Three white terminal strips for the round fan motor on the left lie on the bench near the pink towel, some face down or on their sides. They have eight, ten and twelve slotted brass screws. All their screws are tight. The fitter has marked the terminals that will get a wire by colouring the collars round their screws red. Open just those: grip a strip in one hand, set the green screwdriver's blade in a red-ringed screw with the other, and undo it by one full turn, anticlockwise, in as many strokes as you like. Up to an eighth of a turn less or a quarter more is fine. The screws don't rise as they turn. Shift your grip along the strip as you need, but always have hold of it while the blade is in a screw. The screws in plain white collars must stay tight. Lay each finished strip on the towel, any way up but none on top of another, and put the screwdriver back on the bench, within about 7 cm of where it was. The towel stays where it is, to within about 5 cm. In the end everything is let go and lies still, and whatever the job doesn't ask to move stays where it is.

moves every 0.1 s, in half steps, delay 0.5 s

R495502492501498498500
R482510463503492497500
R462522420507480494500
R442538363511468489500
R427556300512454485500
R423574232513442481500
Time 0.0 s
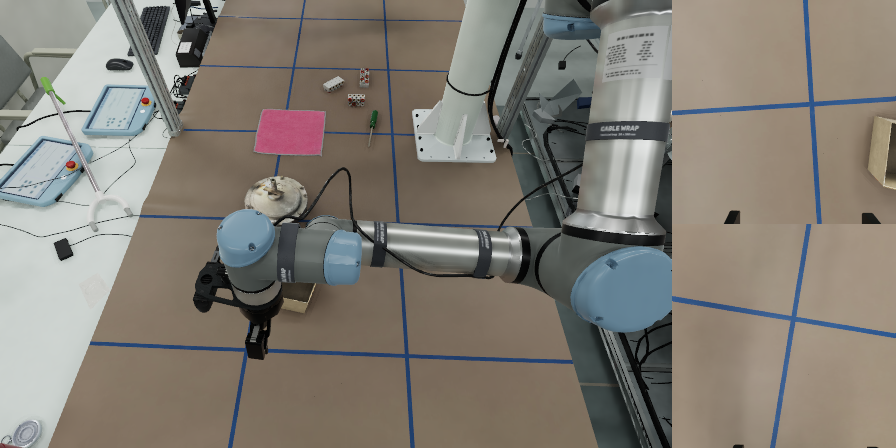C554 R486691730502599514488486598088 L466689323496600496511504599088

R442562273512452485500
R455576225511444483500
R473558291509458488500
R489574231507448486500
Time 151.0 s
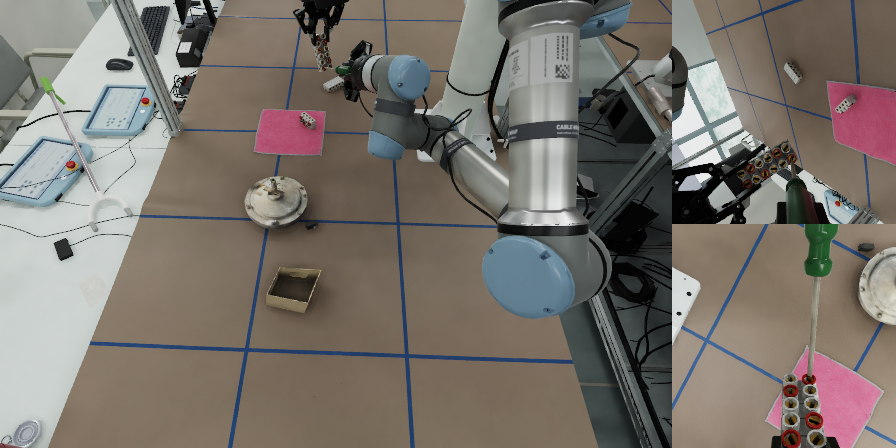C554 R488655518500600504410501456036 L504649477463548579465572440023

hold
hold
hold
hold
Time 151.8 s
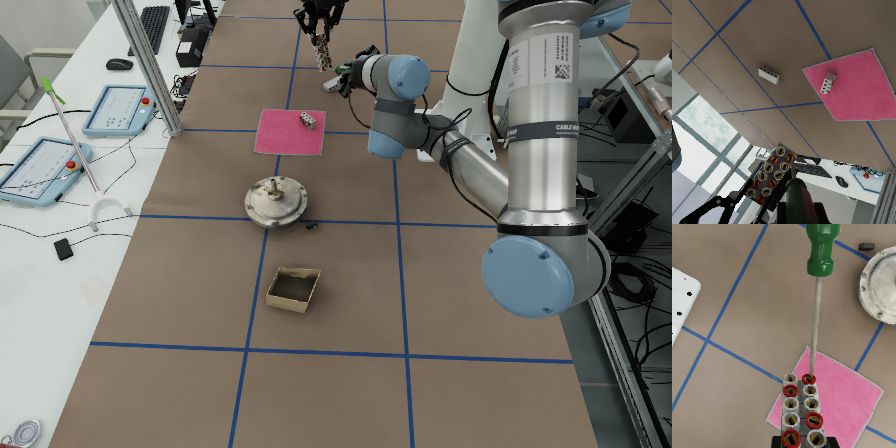C554 R488655518500600504410502456036 L504650477463549579439551440023

R501496496
R501496496
R504496495
R505494493
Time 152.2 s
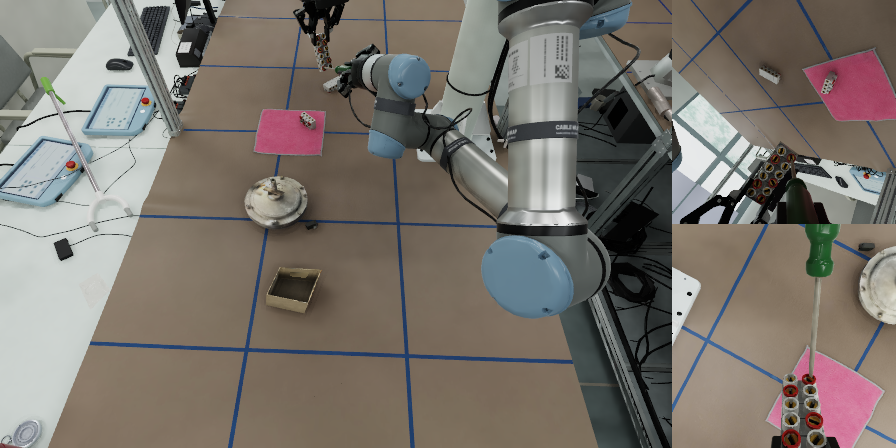C554 R488655518500600504410502456036 L504649477463549579440552440023

R505496491
R505496491
R505496491
R505496491
R505494491
R505496491
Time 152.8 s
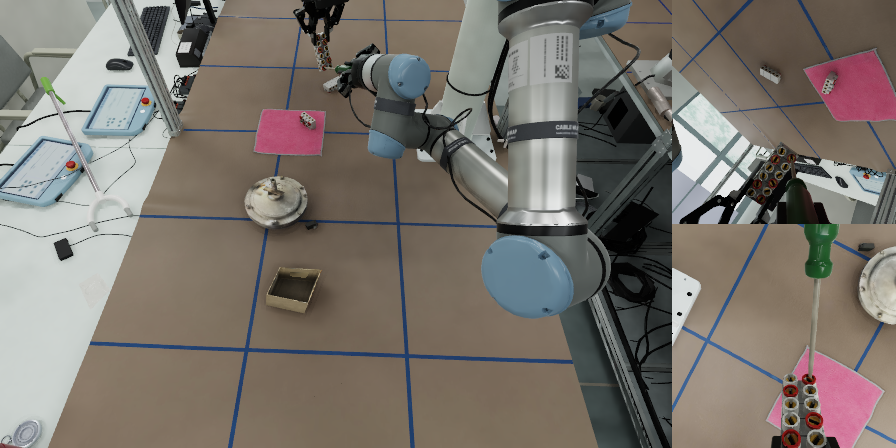C554 R488654518500600504410502456036 L504649477463548579440552440023

R505496493
R505498493
R504498495
R503498497
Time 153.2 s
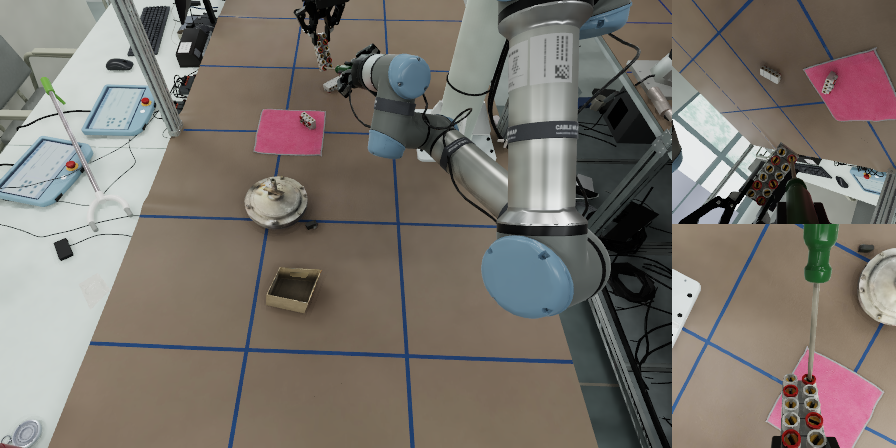C554 R489654517500600504410502456036 L504649477463548579440552440023

R503498497
hold
hold
hold
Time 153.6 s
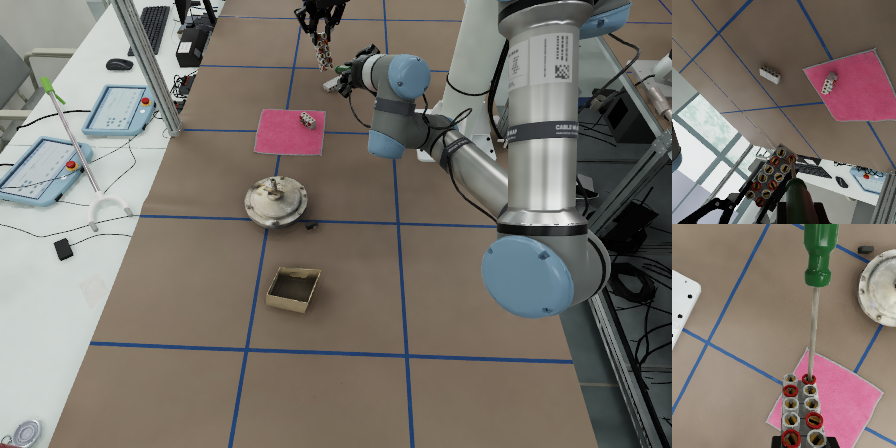C554 R489654516500600504410502456036 L504649477463549579440552440023

hold
R498500499 L500500500518478464490
L500500500535456430490
L500500500550436395490
R496498499 L500500500560424375490
R496498499 L502500501564416362490
R496498500 L502500501568414357490
R496498500 L502500501570412353490
L502498501570410351490
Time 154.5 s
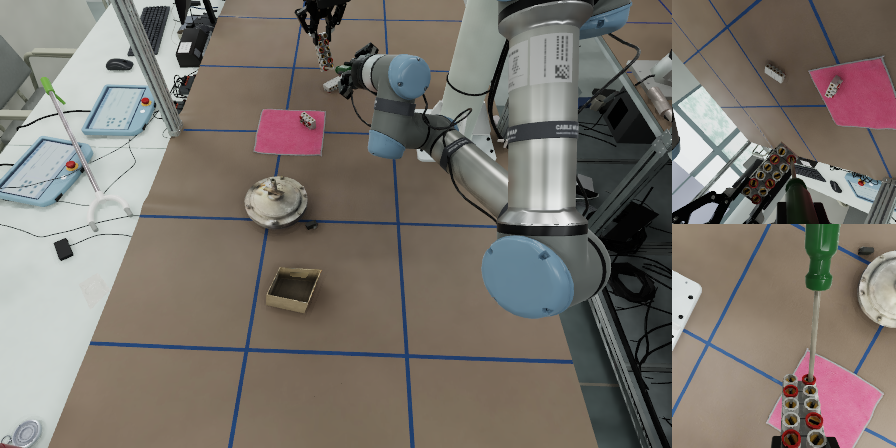C554 R490654516500600504410502456036 L504649477463548579451562439023

L504498501572408348490
L502498501573406344490
L502498501575404340490
L502498501577402339490
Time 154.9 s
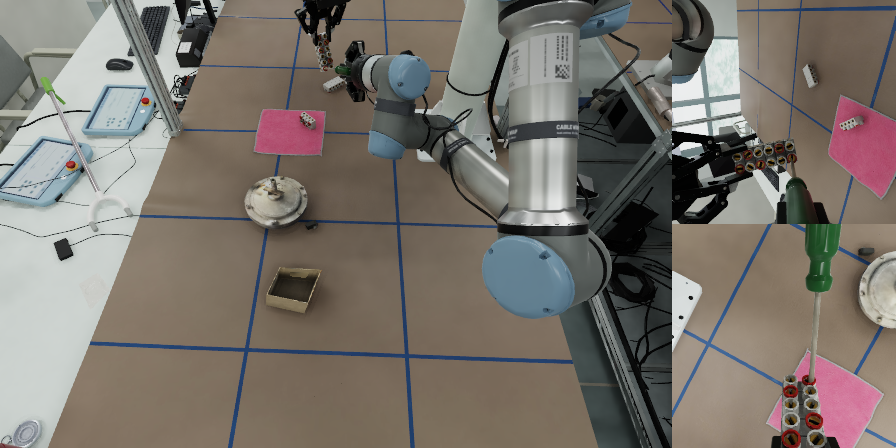C554 R489654516500600504410502456036 L504650477463549579511587452023

L501498503579400335490
L501496503580398331490
L501496503581396329490
L501496503582394326490
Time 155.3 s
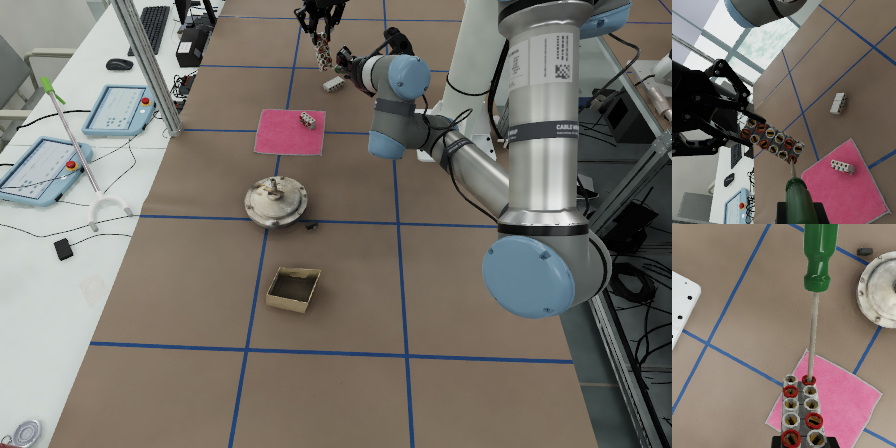C554 R489653516500600504410502456036 L504650477463549579569572488023

L501496503585392323490
L501496503587390319490
L499498502588388315490
L500498500589386313490
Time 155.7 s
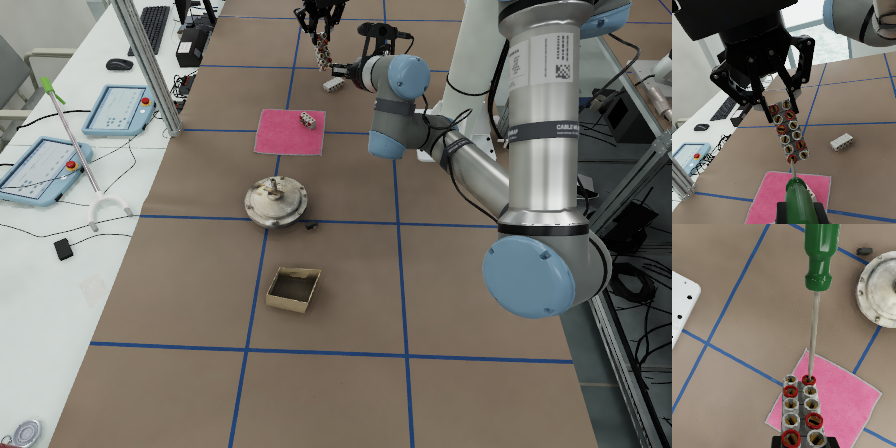C554 R489653516500600504410501456036 L504650477463549579593522530023

L500498500590384310490
L500498500592382306490
L500498500593380302490
L500498500595378298490
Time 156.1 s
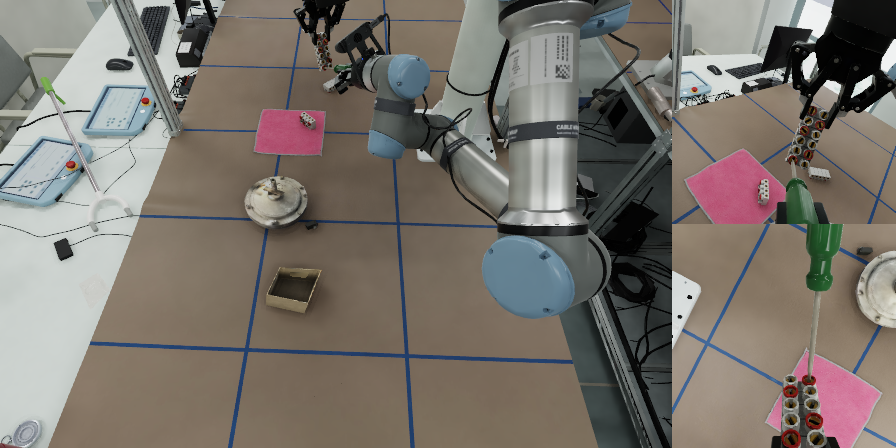C554 R489653516500600504410502456036 L504649477463548579572462557023

L499498502595376296490
L499500502599374293490
L499500502600372290490
L499500502601370286490
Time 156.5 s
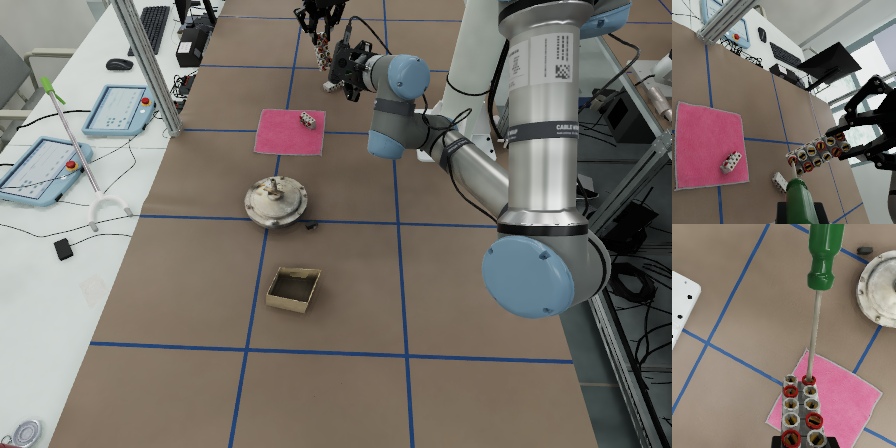C554 R489653516500600504410502456036 L504649477463548579517420557023

L501500503602368284490
L501498503605366281490
L501498503607366277490
L501498503608364274490
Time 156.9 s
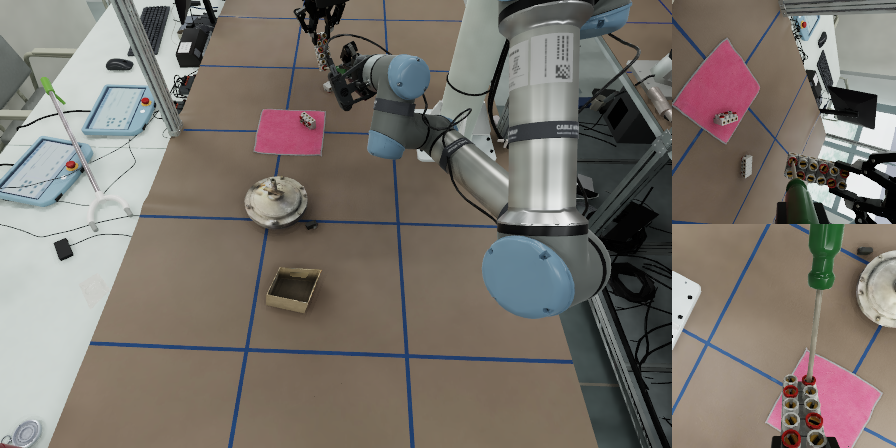C554 R489653516500600504410502456036 L504649477463548579454416529023

L502498501609362272490
L502498501610360268490
L502500501612358264490
L502500501613356260490
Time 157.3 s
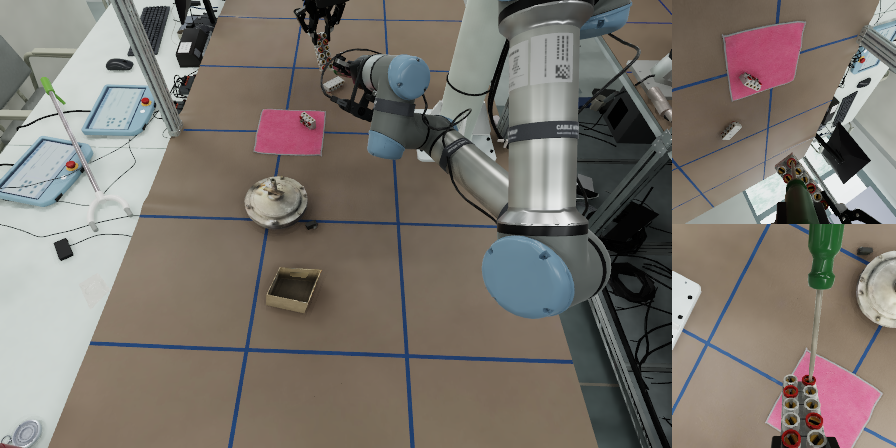C554 R489653516500600504410502456036 L504650477462549579413453487023

L502500501599376293490
L502500501582394326490
L502500501568414359490
L502500501551434391490
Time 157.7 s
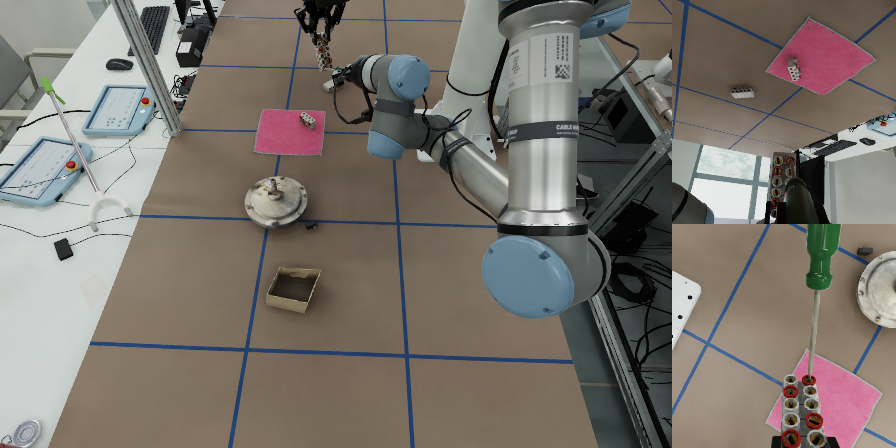C554 R489653516500600504410502456036 L504650477462548579414513451023

L501500503538454422490
L501498503522472453490
L501498503512486474490
L501498503506494489490
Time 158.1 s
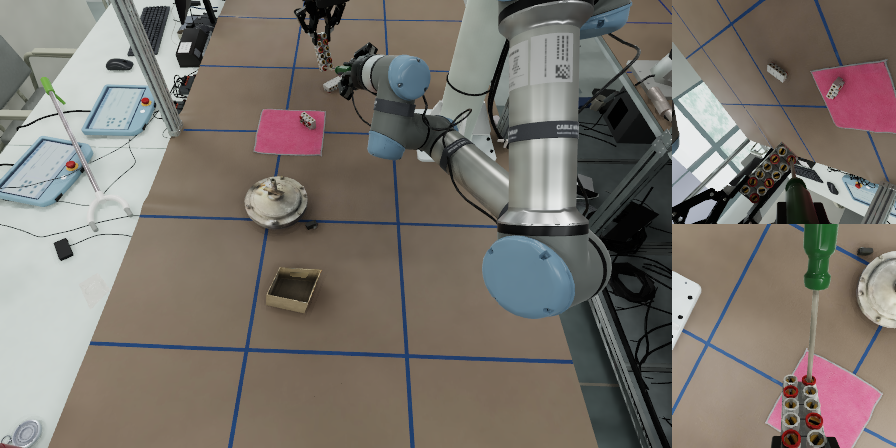C554 R489653516500600504410502456036 L504650477463548579457566439023

L502498501502498494490
hold
hold
hold
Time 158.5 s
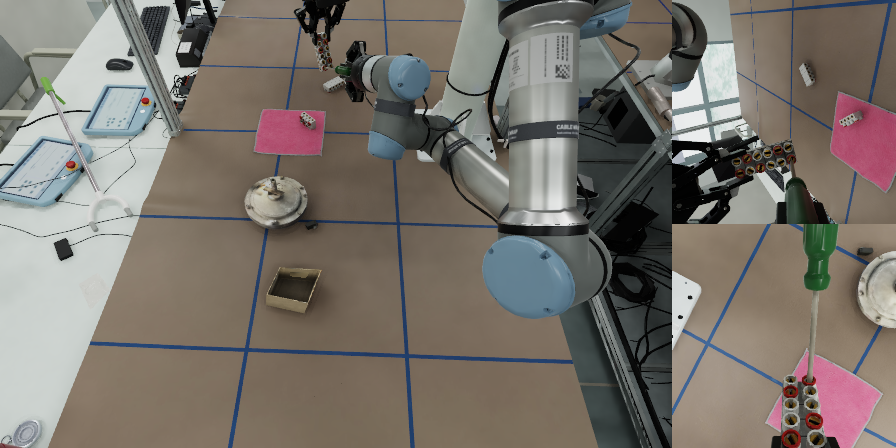C554 R489653516500600504410502456036 L504650477463548579498585447023

hold
hold
R499502504 L501498503495506513490
R497504507 L501498503489514524490
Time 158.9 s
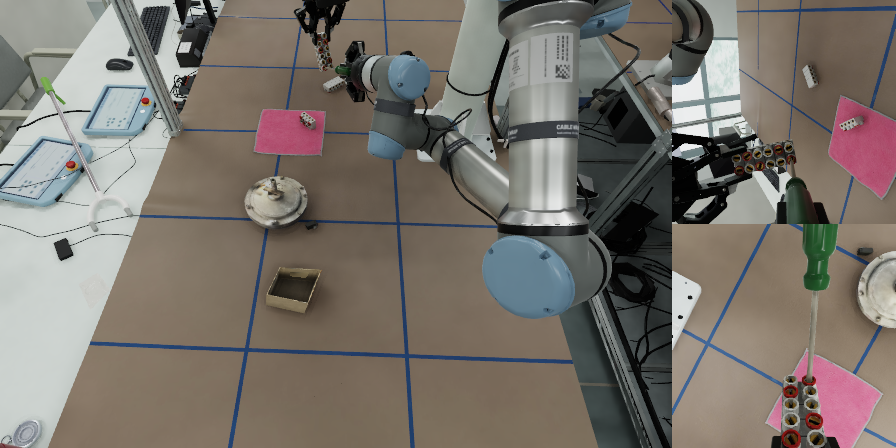C554 R489653516500600504410502456036 L504650477463548579503586449023

R496506511 L499500502487518529490
R495506513 L500500500486520533490
R494504511 L500502500486520533490
R495504509 L500502500485520535490
R495504507 L498504499471536562490
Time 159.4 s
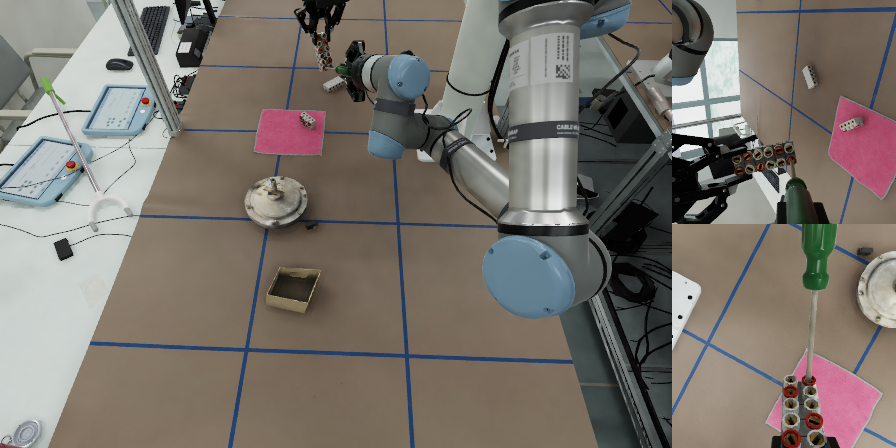C554 R489653516500600504410502456036 L504649477463549579501586448023

R495504507 L499504497459552587490
R495504507 L499506497448566611490
R495504509 L501506498440576627490
R495502509 L499506497437580634490
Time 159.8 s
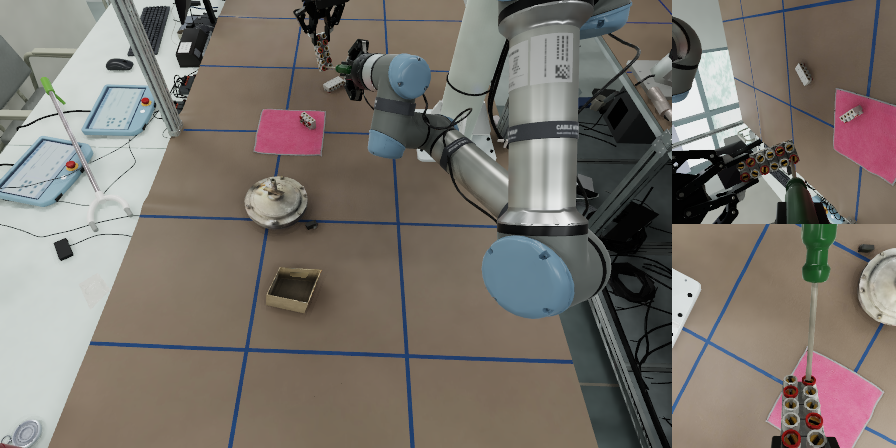C554 R489654517500600504410502456036 L504649477463548580486582444023

R495502509 L499506497434582637490
R497502509 L498506499432584641490
R497502509 L498506499432586643490
R497504507 L498506499431586645490
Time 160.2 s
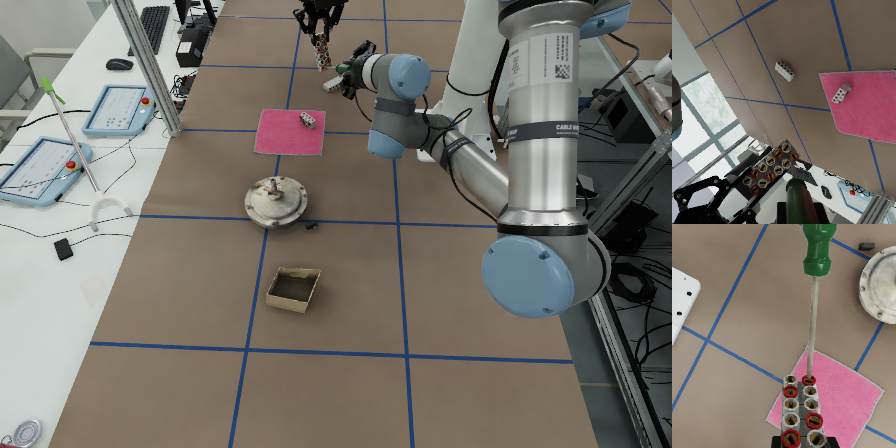C554 R488655518500600504410502456036 L504649477463548580451563439023

R495504507 L500504500430588647490
R495504507 L498504499430590649490
R495502507 L499504497429590651490
R495502507 L499504497428592652490
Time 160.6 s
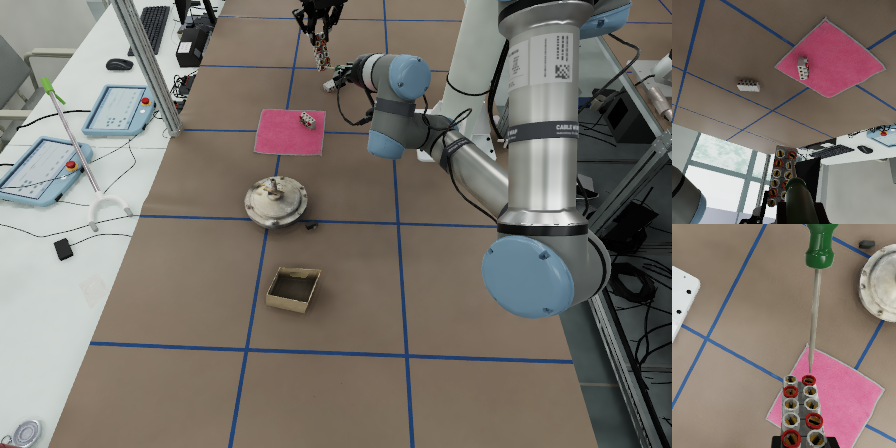C554 R488655519500600504410502456036 L504649477463548579412508454023

R495502507 L499504497427592654490
R495502507 L499504497427594656490
R496502505 L498504499426594658490
R498502506 L498504499425596660490
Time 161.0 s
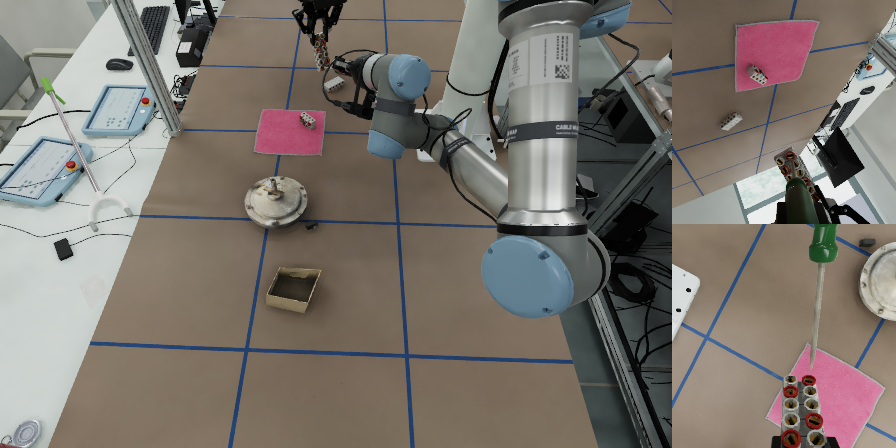C554 R487656520500600504410502456036 L504649477463548580414449490023

R498502506 L498504499423596661490
R498502506 L498504499422598663490
R496502505 L499506497421598665490
R496502505 L499504497421600667490
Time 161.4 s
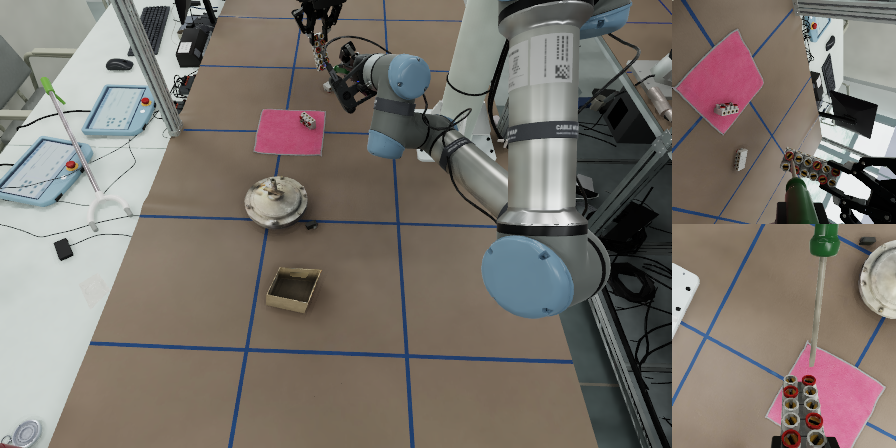C554 R487656521500600504410502456036 L504649477463548580458415531023

R496502505 L498502499420602669490
R496502505 L499504497419604671490
R498502506 L499504497419604672490
R498500506 L499504497418606674490
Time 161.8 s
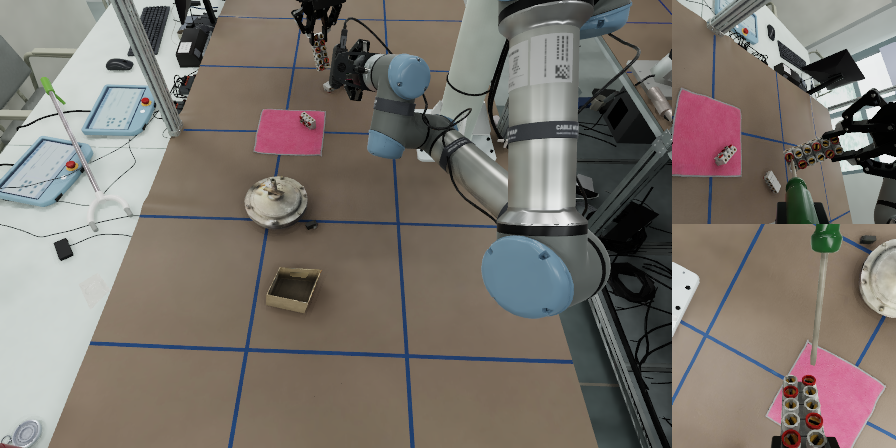C554 R487657521500600504410502456036 L504649477463548580522421558023

R499500504 L499502497417606676490
L499504497416608678490
L499504497415608682490
L499504497414610684490
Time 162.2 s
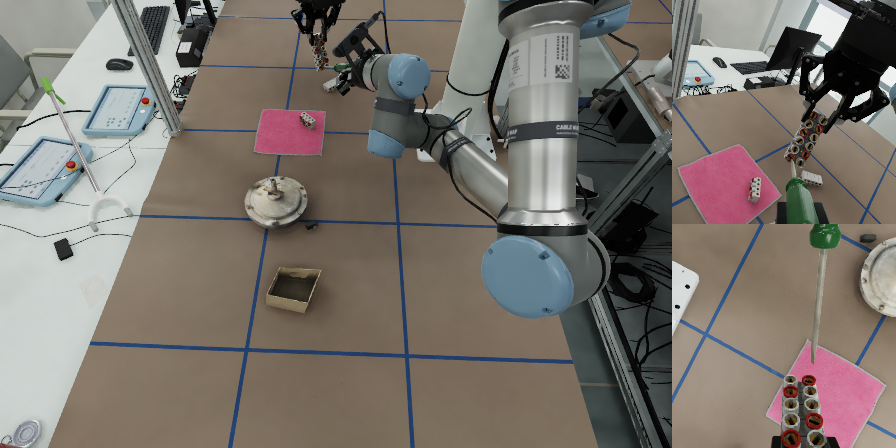C554 R486657522500600504410502456036 L504649477463548580575466556023

L499504497414610686490
L500504500413612687490
L500504500412612689490
L500504500410614690490
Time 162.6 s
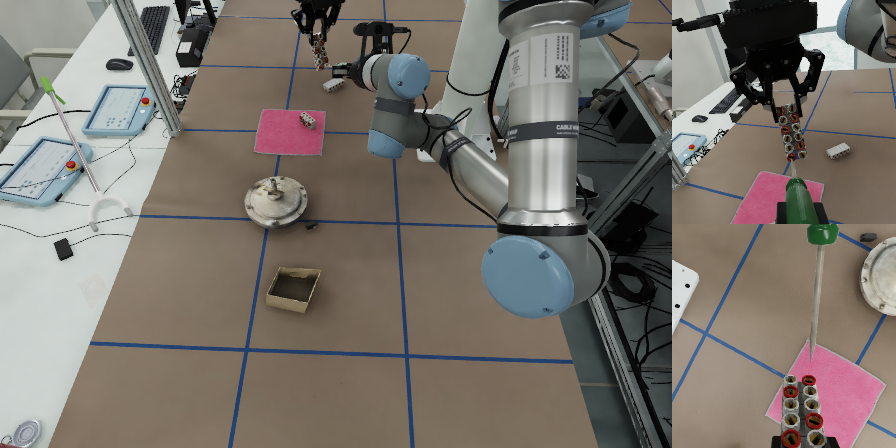C554 R486657522500600504410502456036 L504649477463548580593526527023

L500504500409616692490
L501504498423596659490
L501504498440576627490
L501504498454556594490
